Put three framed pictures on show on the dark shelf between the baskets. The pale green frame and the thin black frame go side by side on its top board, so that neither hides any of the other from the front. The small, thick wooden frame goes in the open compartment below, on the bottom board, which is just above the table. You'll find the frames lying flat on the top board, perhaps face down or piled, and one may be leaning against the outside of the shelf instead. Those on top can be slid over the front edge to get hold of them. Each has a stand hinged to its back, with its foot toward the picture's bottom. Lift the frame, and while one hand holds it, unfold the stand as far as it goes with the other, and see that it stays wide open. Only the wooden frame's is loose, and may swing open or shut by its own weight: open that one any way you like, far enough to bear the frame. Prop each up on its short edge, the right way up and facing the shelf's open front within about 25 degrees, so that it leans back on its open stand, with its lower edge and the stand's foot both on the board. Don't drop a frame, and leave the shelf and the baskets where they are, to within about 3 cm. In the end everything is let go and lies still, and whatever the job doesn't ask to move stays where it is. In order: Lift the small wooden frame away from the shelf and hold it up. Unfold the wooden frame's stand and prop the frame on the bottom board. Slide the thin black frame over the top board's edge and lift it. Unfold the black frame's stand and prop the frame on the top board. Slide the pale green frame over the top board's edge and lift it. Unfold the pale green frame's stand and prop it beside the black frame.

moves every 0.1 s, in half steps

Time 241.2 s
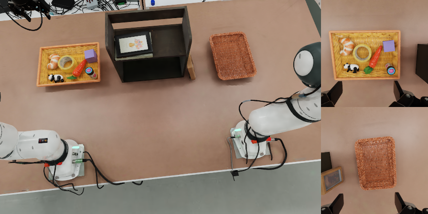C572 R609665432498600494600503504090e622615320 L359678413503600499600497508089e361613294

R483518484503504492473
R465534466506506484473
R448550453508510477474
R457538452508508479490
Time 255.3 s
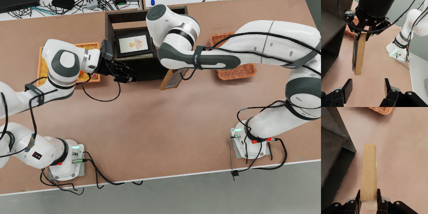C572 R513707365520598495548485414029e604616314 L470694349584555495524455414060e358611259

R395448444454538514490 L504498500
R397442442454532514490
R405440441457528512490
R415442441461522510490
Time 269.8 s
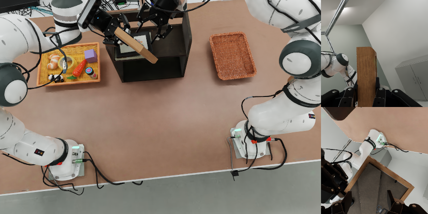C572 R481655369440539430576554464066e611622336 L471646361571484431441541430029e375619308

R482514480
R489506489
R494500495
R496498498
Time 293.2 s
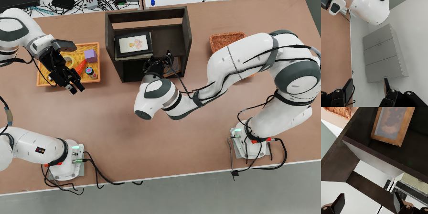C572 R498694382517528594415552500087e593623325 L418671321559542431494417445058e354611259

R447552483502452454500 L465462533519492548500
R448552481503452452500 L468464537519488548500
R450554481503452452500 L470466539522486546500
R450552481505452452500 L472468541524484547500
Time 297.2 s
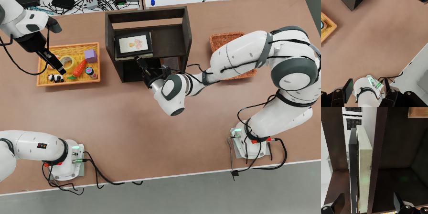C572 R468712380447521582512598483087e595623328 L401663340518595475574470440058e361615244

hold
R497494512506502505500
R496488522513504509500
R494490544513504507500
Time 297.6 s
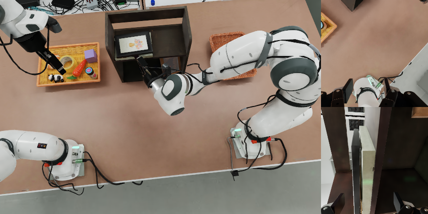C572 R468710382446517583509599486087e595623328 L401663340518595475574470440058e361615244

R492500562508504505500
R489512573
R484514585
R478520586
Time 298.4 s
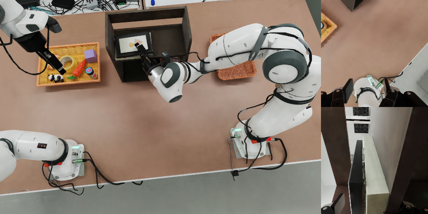C572 R467710399447513584507599489087e594626334 L401663340518595475574470440058e361615244

R486534519
R488542517
R488550515
R489554513
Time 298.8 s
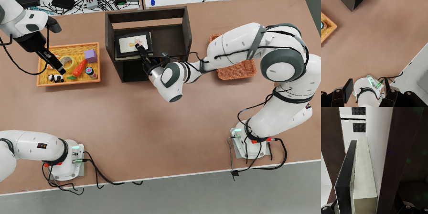C572 R467713400447514583508599488087e593628336 L401663340518595475574470440058e361615244

R489556511
R489544513
R491540513
R494540499
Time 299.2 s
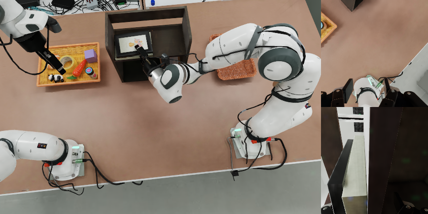C572 R466715399446513583507599490087e592629337 L401663340518595475574470440058e361615244

R495542487
R496540476
R499538466
R504534460
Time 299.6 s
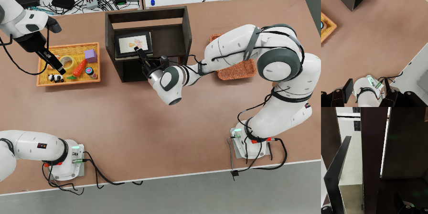C572 R465715397446512583507599490087e591629337 L401663340518595475574470440058e361615244

R506536454496504498500
R511534449496504498500
R513532445494504495500
R518530441492506495500
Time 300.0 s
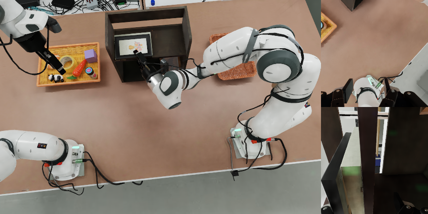C572 R464715392445510583505599491087e590629335 L401663340518595475574470440058e361615244

R520530442493506493500
R521530452495504493500
R522528464495504491500
R522528478495506493500
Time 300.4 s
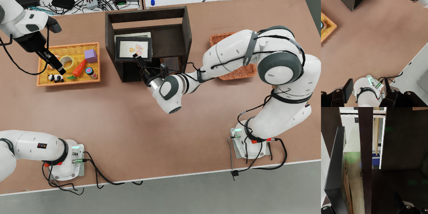C572 R464715387445511583505599490087e590628334 L401663340518595475574470440058e361615244

R521528486495506493500
R521510494495506493500
R520494498495506493500
R520478504497506494500
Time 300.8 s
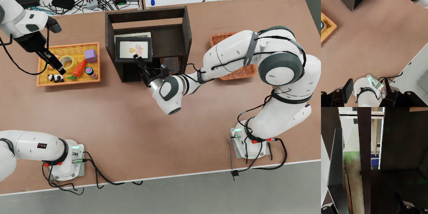C572 R465715386446512583505599489087e590627333 L401663340518595475574470440058e361615244

R515464510497504494500
R513468509499502494500
R511474507501502494500
R511484507501502494500
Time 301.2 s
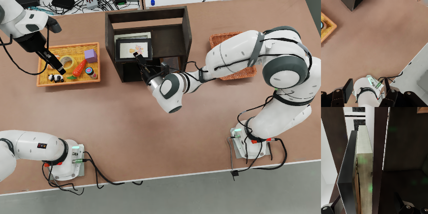C572 R465711387446512583505599489087e592625330 L401663340518595475574470440058e361615244

R512494505499502492500
R512500505499502492500
R512498505499502494500
R508494505
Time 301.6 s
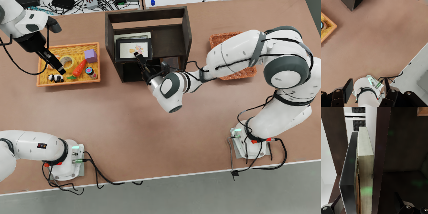C572 R466712387447514583507599488087e592625330 L401663340518595475574470440058e361615244

R506494503
R504496500
hold
hold
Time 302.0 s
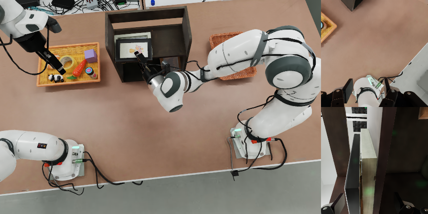C572 R467711387447514584508599488087e593624330 L401663340518595475574470440058e361615244

hold
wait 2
R519500494502504502500
R538500486504506502500
R556498479508508505500
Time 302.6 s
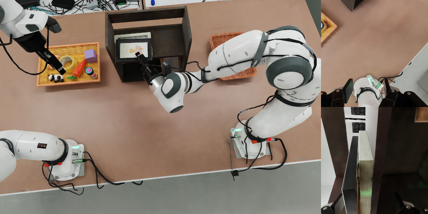C572 R469712386448515584509599488087e594624328 L401663340518595475574470440058e361615244

R567492476509508507500
R554488479509506509500
R552482483509508509500
R546478486509508511500
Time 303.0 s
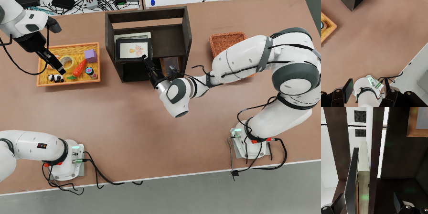C572 R477713384451512586508599491087e596621324 L401663340518595475574470440058e361615244

R540478486509508511500
R527460491513512513500
R518444496517516516500
R506448497513512515500
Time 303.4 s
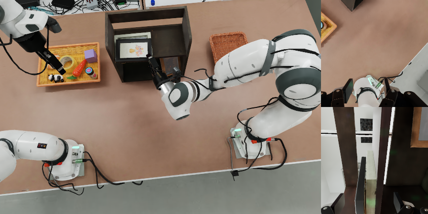C572 R482709384456506590504600496087e597620321 L401663340518595475574470440058e361615244

R499464492509506511500
R495478493505502509460
R494484495503502508460
R494486495503502508460
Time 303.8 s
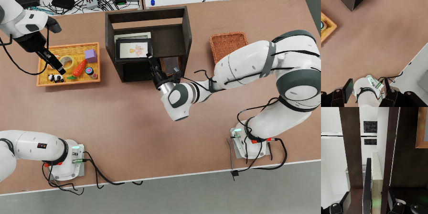C572 R482706384458503590503600498062e596620320 L401663340518595475574470440058e361615244

R494488495501500506472
R493492493501500506488
R494496497
R496496500
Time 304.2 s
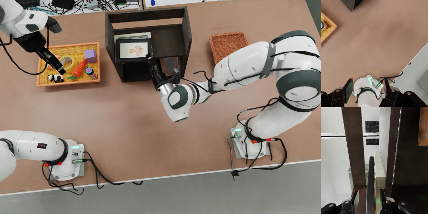C572 R482705382457501590500600499041e596620319 L401663340518595475574470440058e361615244

R498500504
R499502506
R498502504
R498502502
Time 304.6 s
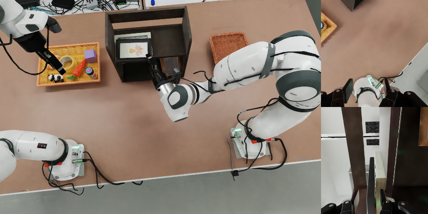C572 R482705383458501591500600499041e596620319 L401663340518595475574470440058e361615244

R496502500
R496504500
R498504500
R498504500
R498504500498500500460
R498504500498500500460
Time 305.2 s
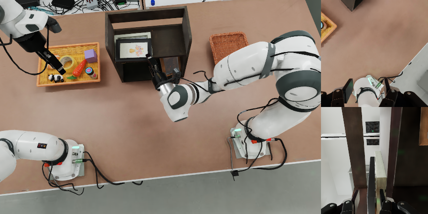C572 R482704383458501591499600499032e596620319 L401663340518595475574470440058e361615244

R498504500498500500461
R498504500498500500477
R498504500498500500486
R498504500498500500486
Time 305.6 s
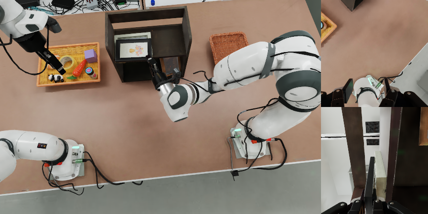C572 R482704383458501591499600499014e596620319 L401663340518595475574470440058e361615244

R498504500500500498486
R498504500
R498504500
R498504500
R498504500
R498504500
R498504500
R498504500
R498504500
R498504500
R498504500
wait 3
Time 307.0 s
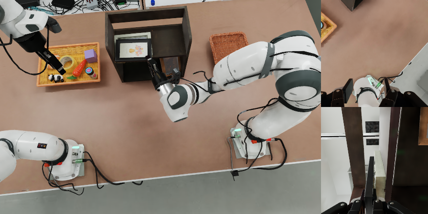C572 R482705383458501591500600499014e596620320 L401663340518595475574470440058e361615244

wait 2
R503482490
R504464476
R506444454
R508424435
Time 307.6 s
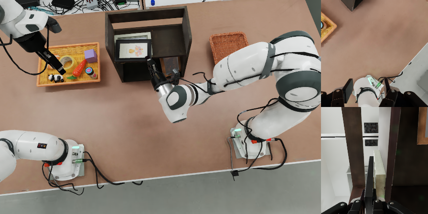C572 R481704381459504591502600497014e596619318 L401663340518595475574470440058e361615244

R511410425
R520392422503500510490
R527384424503506514490
R532396443496514524490
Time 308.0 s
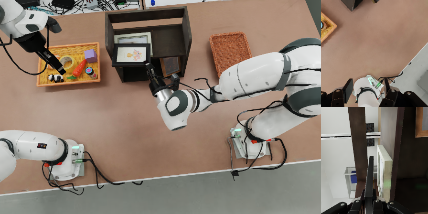C572 R481697370461508592499600491014e600616308 L401663340518595475574470440058e361615244

R532410459491520529490
R529426475485524535490
R525440486480526540490
R525444492480528544490
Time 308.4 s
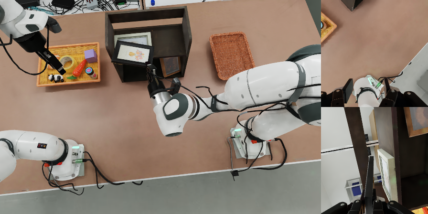C572 R483691365471515595485597480014e603615302 L401663340518595475574470440058e361615244

R525444492480530544490
R525444490482530544490
R525442488484532545490
R525442486484532545490
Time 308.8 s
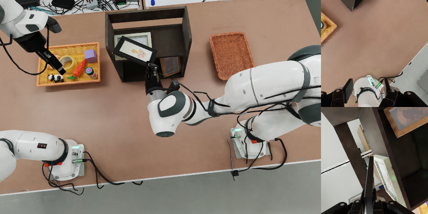C572 R484689364481525595465589470014e603615301 L401663340518595475574470440058e361615244

R525444486484534545490
R525444486484534545490
R525444488484534545490
R525446488482534544490
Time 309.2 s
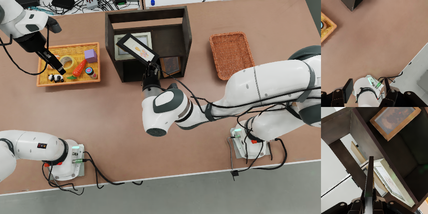C572 R486686362490535593447578465014e603615301 L401663340518595475574470440058e361615244

R525446488482534544490
R527444491484536545490
R531442493486536545490
R532442497488534539490 L529502511497502490516
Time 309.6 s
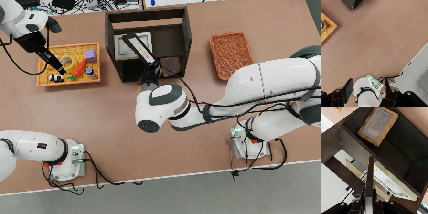C572 R486684359497549587427558464014e603615301 L401663340518595475574470440058e361615244

R532444499491530535490 L558504522494506479516
R532444501493528533490 L581506532493508471516
R532446499493528531490 L594510543491508469500
R532448499495528532490 L600512550489508467500
